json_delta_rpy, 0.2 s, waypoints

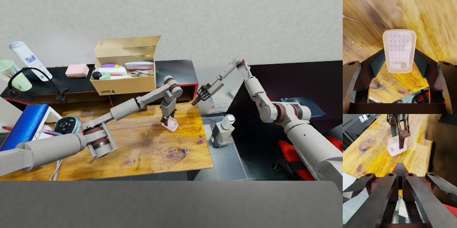R 650 -145 120, -31 63 -71, 90 44 -1, 0. L 569 5 48, 0 -1 -100, 82 -58 0, 56. Base. Head 0 55. Camera 114 -3 765, 58 -1 -82, 0 -100 1

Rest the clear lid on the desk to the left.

{"right": {"position": {"x": 0.0, "y": 0.0, "z": 0.3}}, "left": {"position": {"x": 0.8, "y": 0.4, "z": 0.9}, "rotation": {"roll": -0.1, "pitch": 0.0, "yaw": -5.3}, "grip": 0.63}, "base": {"forward": -0.1, "left": 0.2, "turn_left": 0.0}, "head": {"pan": 0.0, "tilt": -0.1}}
